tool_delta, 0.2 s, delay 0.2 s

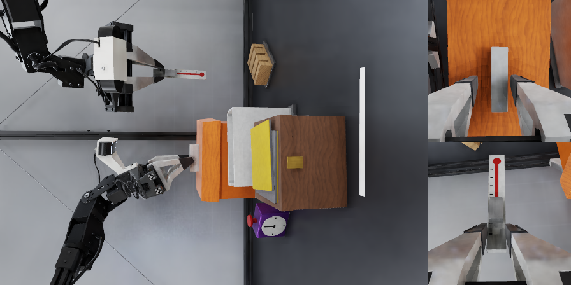R -574 -13 124, -50 87 4, -9 -1 -100, 16. L -620 51 -49, 4 91 42, 100 0 -10, 28. Camera 227, -98 17 -2, 17 98 0

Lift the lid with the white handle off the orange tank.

R500500500500500500484 L499503507498499501500
